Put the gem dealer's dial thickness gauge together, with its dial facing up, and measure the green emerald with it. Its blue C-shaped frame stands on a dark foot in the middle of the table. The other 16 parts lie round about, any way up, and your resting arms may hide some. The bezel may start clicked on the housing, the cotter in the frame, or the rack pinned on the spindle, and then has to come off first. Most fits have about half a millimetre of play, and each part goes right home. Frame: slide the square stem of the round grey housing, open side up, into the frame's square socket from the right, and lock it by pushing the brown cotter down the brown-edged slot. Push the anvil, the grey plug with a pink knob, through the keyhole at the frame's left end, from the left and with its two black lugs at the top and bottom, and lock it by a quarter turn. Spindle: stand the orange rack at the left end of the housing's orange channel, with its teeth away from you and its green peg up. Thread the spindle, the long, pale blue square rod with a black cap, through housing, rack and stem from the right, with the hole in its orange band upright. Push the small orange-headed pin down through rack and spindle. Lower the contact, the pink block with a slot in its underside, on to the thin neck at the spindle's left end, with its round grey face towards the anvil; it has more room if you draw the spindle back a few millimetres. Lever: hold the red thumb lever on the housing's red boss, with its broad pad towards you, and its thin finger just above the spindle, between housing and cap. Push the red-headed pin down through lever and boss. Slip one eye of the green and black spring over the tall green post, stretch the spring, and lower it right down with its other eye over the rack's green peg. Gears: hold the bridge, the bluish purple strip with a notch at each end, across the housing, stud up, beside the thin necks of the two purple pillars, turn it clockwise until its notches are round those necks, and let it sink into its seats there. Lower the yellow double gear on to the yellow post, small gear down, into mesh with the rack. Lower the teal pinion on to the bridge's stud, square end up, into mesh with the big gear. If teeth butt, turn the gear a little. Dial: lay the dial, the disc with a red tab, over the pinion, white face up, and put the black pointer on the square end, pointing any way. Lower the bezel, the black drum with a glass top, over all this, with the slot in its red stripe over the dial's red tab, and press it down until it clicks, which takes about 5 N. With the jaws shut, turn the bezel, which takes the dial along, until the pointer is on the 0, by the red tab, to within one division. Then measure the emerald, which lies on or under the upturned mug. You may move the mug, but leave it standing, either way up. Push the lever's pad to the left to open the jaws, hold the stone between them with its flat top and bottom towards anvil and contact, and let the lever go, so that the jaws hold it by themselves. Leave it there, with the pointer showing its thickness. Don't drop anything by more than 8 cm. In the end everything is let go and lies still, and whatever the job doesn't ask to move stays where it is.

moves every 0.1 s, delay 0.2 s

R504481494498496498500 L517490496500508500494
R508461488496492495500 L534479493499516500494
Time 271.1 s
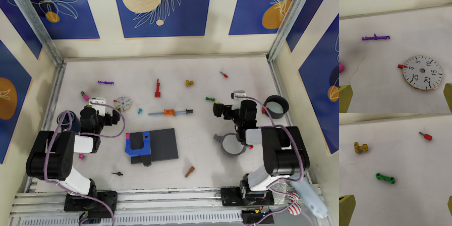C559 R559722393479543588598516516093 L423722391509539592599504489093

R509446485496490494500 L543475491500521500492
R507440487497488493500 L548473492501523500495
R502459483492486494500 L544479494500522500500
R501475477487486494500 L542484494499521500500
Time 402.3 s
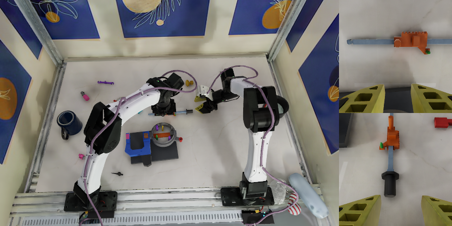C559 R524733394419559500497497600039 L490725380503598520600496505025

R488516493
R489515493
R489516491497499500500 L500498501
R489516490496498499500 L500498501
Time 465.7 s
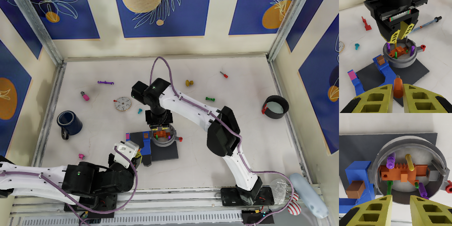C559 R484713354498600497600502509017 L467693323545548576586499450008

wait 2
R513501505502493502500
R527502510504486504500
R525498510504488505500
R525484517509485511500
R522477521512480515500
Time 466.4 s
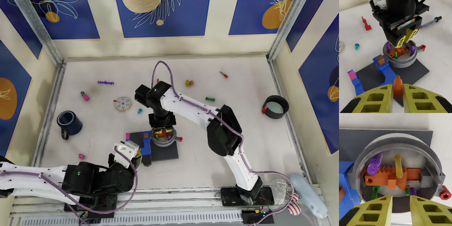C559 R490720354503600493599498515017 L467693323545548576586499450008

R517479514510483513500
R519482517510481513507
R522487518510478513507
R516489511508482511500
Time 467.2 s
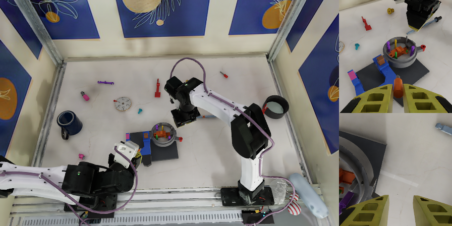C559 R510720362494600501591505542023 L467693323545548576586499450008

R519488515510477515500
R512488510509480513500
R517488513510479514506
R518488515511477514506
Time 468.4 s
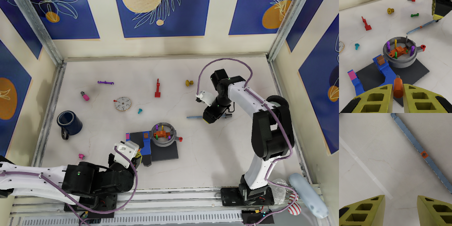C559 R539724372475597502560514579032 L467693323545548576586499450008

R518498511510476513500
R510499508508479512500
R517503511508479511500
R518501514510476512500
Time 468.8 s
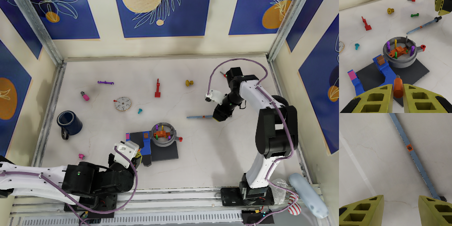C559 R548724376468595503545512589033 L467693323545548576586499450008

R511496513509480512500
R515496512508481512508
R512495508507480512508
R511496508507480512500
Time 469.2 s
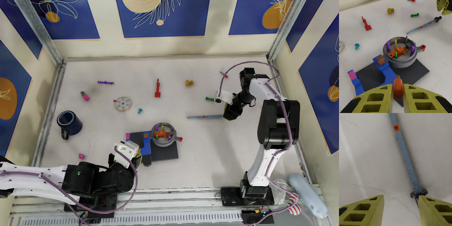C559 R557728379463593502531510595033 L467693323545548576586499450008

R505494503505485510500
R502493501504487510500
R500492501503489510500
R501493502503490510500
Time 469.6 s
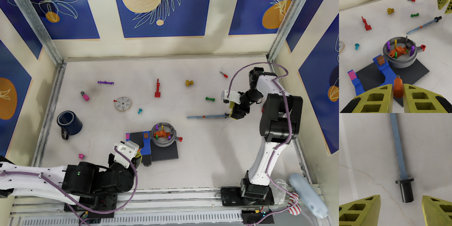C559 R564730383459591501515506599041 L467693323545548576586499450008

R502494501502492509500
R500493500502493509500
R498492500502493509500
R497492500502494509500
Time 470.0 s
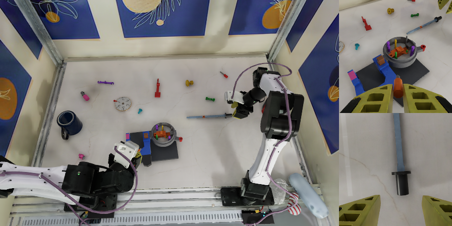C559 R568731384457590499506504600041 L467693323545548576586499450008

R498493500502494509500
R497492500501495509500
R494491499501497508500
R492490498500498508500
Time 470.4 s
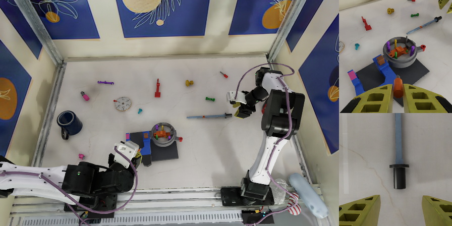C559 R570732385455589498500502600041 L467693323545548576586499450008

R490490497500499508500
R490489497500500508500
R490490498500500507500
R492491498500500506500
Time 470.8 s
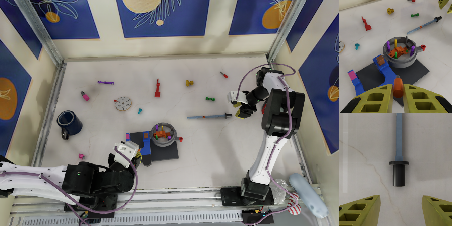C559 R571733385455589497498502600041 L467693323545548576586499450008

R495492500500500505500
R497494500
R499497500
hold
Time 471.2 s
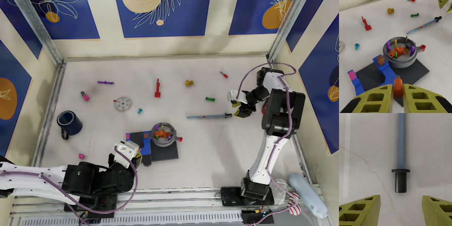C559 R569731384450587496497502600041 L467693323545548576586499450008

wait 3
R498509503502501499500
R496517505505501498500
R496518505505501498500
R495518505505501498500
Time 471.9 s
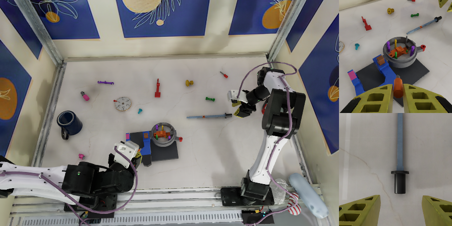C559 R568731384449586497497502600041 L467693323545548576586499450008

R494514508505501498500
R493513506504501498500
R492512505503501499500
R492512505503501499500
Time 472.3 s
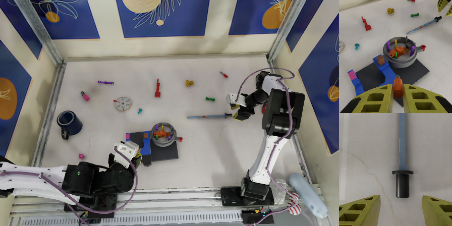C559 R568735384449586498497501600041 L467693323545548576586499450008

R493511504
R492511503
R491512502501501499500
R491511502
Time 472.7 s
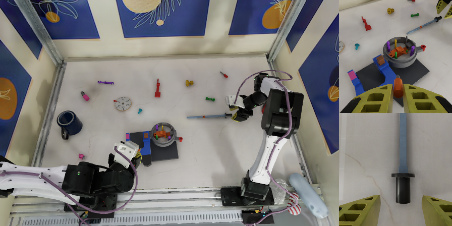C559 R567738384449586499497499600041 L467693323545548576586499450008

R492509502
R494508502
R495507503
R495506503
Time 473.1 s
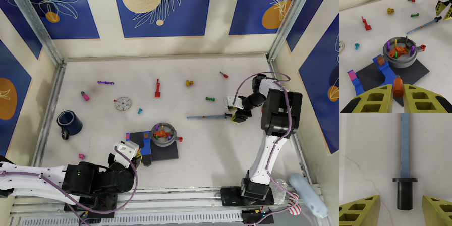C559 R566739383449586499497499600041 L467693323545548576586499450008

R495506503
R496505502
R498503502
R500502501
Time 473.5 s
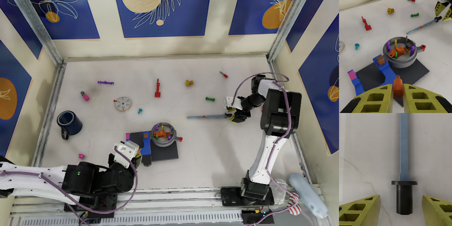C559 R565740384450586500497499600041 L467693323545548576586499450008

hold
hold
hold
hold
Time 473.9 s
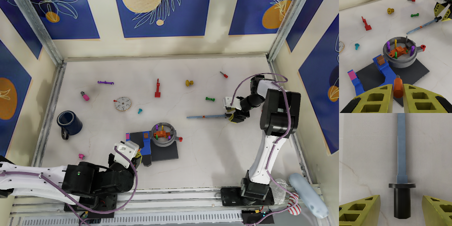C559 R565741384450586501498498600041 L467693323545548576586499450008

R500500499499500500460
R500500499499500500460
R500500499499500500483
R500500500499500500485
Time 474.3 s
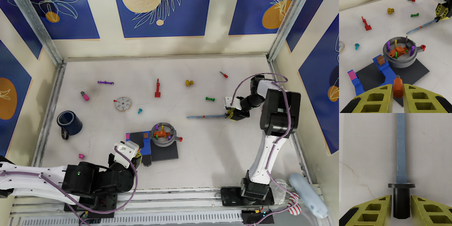C559 R565741384450586501498498600018 L467693323545548576586499450008

R500500499499500500485
R500500499499500500485
R500486499
R500472499
R498457495
R497444493501499501490
R493448478501497502490
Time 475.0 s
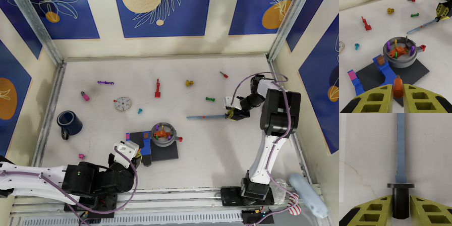C559 R565739384449586499498500600016 L467693323545548576586499450008

R489455466502496504490
R487467461502495505490
R485481456501494507490
R486488462502494507490
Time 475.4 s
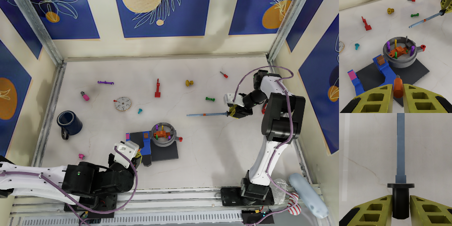C559 R563729378449586498498501600016 L467693323545548576586499450008

R487489467503495506490
R489488475505495506490
R492487484506496505490
R494491492507497504490
